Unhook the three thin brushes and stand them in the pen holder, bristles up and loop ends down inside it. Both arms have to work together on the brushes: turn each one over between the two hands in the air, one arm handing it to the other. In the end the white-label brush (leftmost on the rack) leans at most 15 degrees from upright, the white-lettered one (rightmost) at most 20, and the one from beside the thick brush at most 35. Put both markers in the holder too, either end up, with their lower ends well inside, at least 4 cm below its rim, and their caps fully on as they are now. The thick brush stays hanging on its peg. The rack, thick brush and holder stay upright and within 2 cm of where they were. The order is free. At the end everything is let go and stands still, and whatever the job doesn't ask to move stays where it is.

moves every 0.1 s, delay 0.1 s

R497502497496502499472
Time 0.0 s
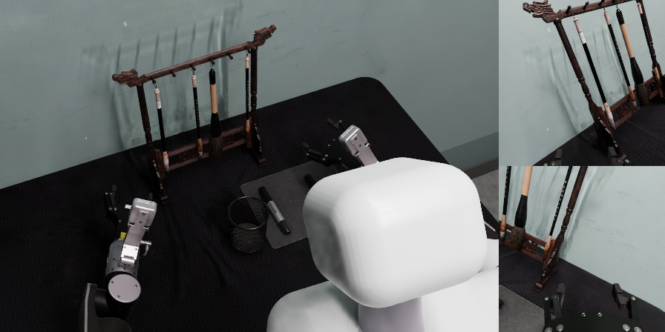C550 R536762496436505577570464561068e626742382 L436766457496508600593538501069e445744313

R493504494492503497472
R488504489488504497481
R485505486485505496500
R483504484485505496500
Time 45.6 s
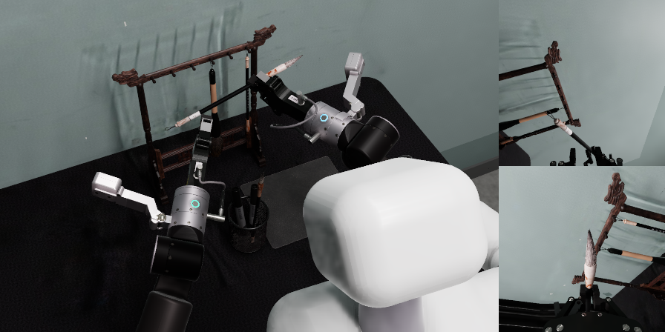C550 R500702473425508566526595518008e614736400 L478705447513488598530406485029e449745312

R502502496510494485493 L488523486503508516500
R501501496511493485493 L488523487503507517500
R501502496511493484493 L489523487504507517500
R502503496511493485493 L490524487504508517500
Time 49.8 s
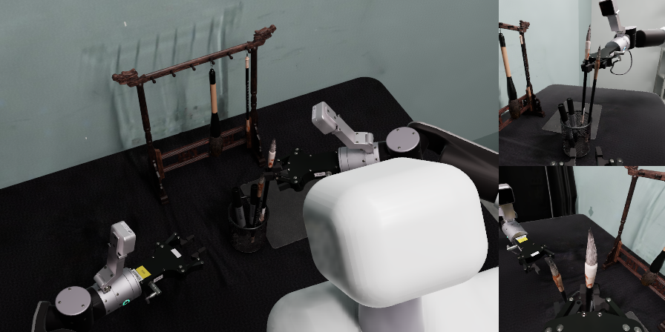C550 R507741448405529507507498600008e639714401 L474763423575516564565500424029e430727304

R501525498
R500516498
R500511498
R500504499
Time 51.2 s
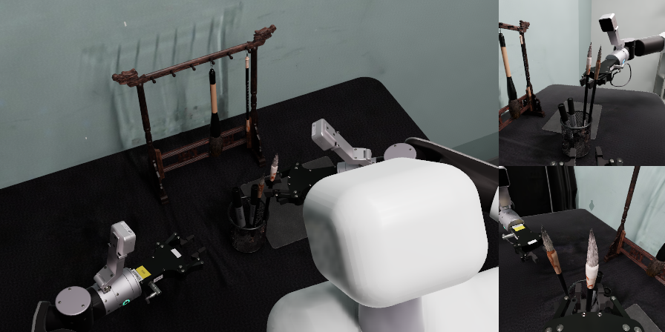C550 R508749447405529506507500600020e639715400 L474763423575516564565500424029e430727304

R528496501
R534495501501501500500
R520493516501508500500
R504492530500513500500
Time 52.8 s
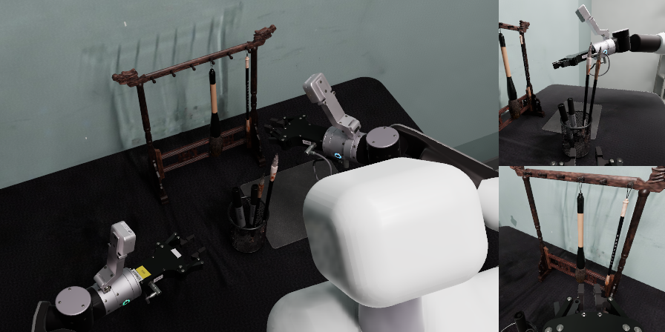C550 R508740485423528558560499580013e628723404 L474763423575516564565500424029e430727304

R489490526500510502500
R493493515500506501500
R495493513501505501500
R496494515501506501500
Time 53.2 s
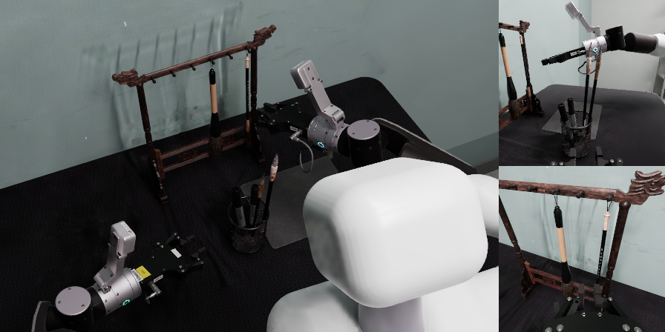C550 R505738492430527566569500573013e620725406 L474763423575516564565500424029e430727304

R496494514500506500500
R496495511500504500500
R496494510501503501500
R498496509501503501500
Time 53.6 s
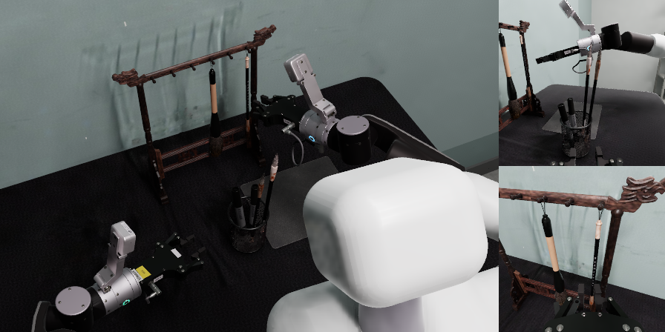C550 R504737497434527571573500568013e615726408 L474763423575516564565500424029e430727304

R498496508501503500500
R498496508500504500500
R498495508500503500500
R498496505
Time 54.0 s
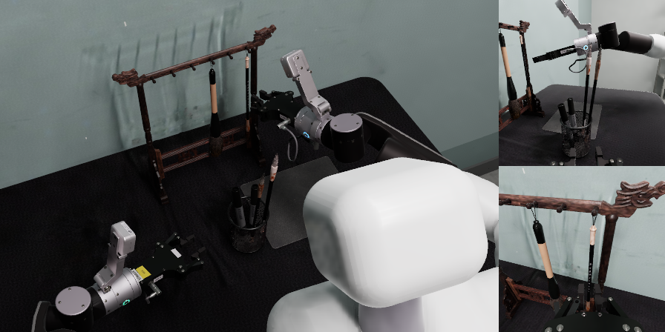C550 R502736500437527573576500565013e613727409 L474763423575516564565500424029e430727304

R500497503
R501498502
R501498502
R501498502
hold
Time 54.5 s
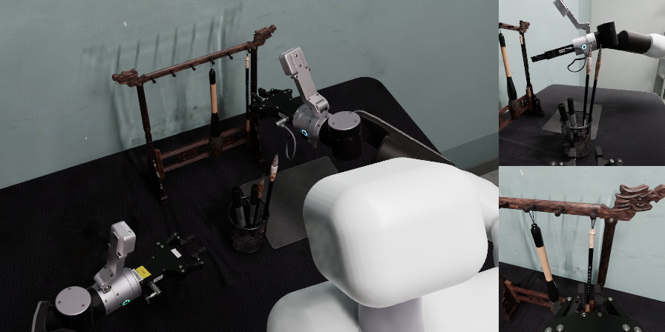C550 R502735500438526573576500565013e611727410 L474763423575516564565500424029e430727304

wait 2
R495500507
R489501513
R487500514
R487499513
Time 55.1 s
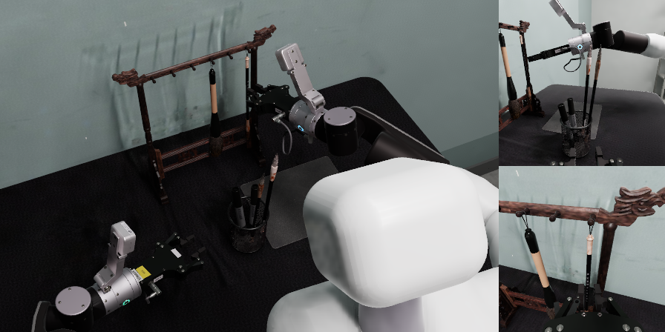C550 R500736505438526574576500565013e608726411 L474763423575516564565500424029e430727304

R490499510
R492499507
R495500505500500500488
R497500503500500500488
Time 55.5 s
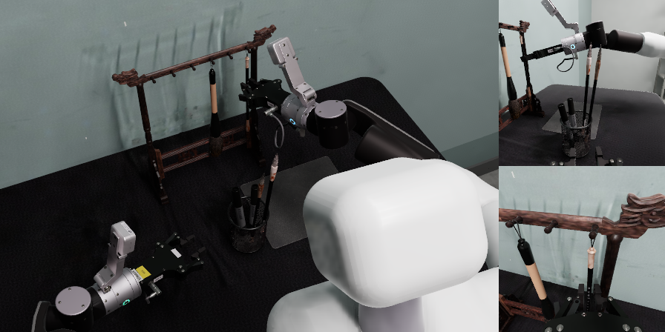C550 R497735508438526574577500564006e604725413 L474763423575516564565500424029e430727304

R498500501501500500495
R499500500501500500495
R500498500500500500495
R501495501
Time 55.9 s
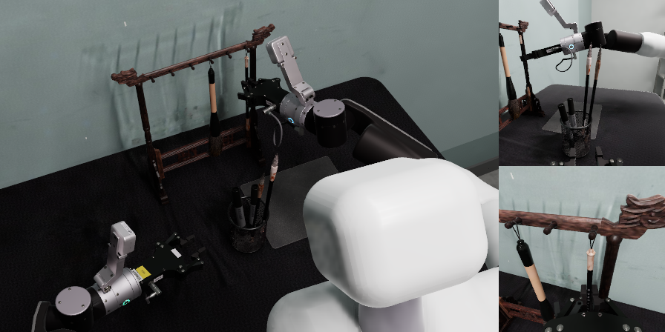C550 R497735509438526574577500564006e603725413 L474763423575516564565500424029e430727304

R501494500
R501495498
R503497494
R505499491
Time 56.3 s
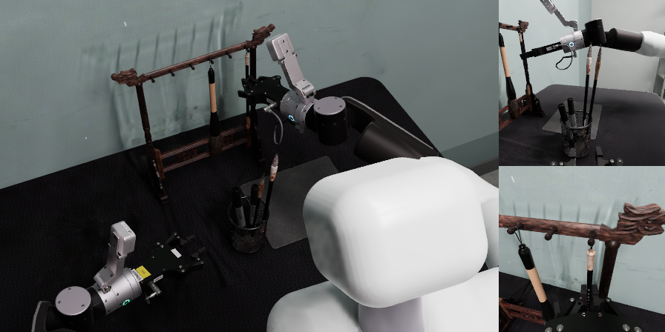C550 R497733508438526574577500564006e604725413 L474763423575516564565500424029e430727304

R504501493
R503502494
R503501493
R504501492
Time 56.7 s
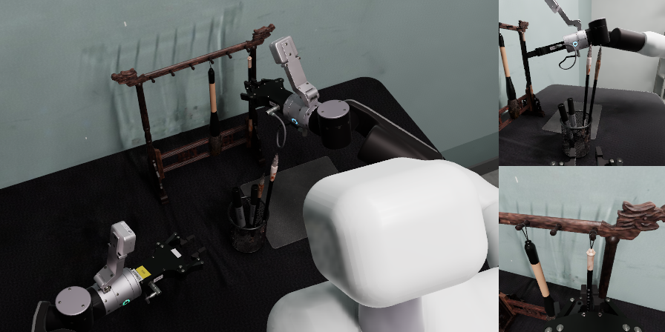C550 R498733505438526574577500564006e606725412 L474763423575516564565500424029e430727304

R504501493
R504501493
R502501495
R501501498
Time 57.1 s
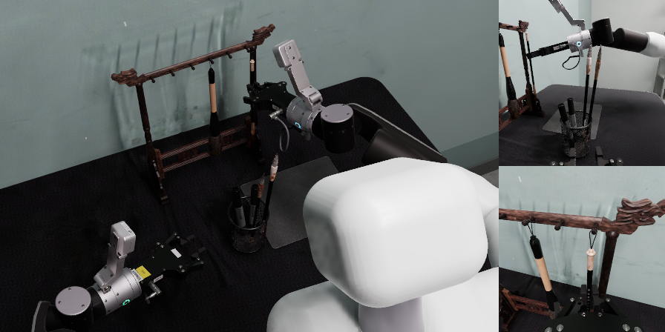C550 R500733503438526574577500564006e608726411 L474763423575516564565500424029e430728304

hold
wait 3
R503490495497501504495 L500493503498498496507
R505479492495501508495 L499486506496495492507
R508464489494502513495 L499478509494493489500
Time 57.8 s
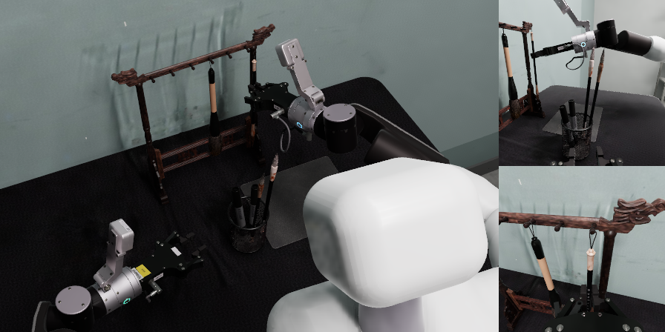C550 R501729501437525573577507563006e609727410 L474760424574513566567494426035e430727303

R511458486492503515495 L499474509492492487500
R509458485492503516495 L499472510492491486500
R508461486492503516495 L499473509492491486500
R505470486491503516495 L500472509493491486500
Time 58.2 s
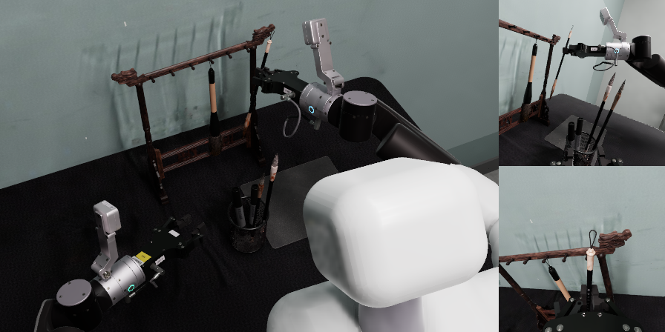C550 R505713496436521574576532557006e611729407 L473749429566507575573470438036e429726301

R502475486491503516495 L500472509493491486500
R500481487491503516495 L500473509492492486500
R499484487492503517495 L500473510492492486500
R498488488491503517495 L501473510493491486500
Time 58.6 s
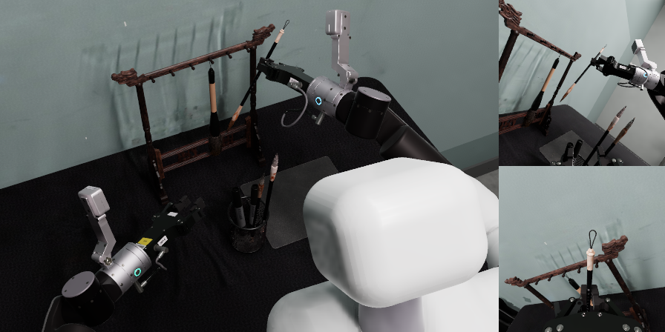C550 R506704491435515575568556548006e607734404 L472737434556503583571448453036e430727299

R497492488490503516495 L503473510493491485500
R496493488491503516495e481517484 L505474510492492485500
R495495488491503516495e480518483 L505474511493492486500
R495498488490503516495 L505474512493491486500e513517507
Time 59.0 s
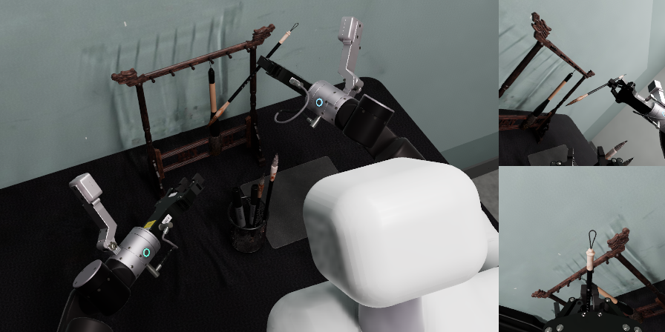C550 R505701486436510576554576536006e601740398 L473728438544502590563428471036e432730300

R494498489491503517495 L506473512493491485500e514519511
R494499489491503517495 L507472512494492485500
R494500488490503516495 L507473513494492485500
R494499488490503516495 L508473513494491485500
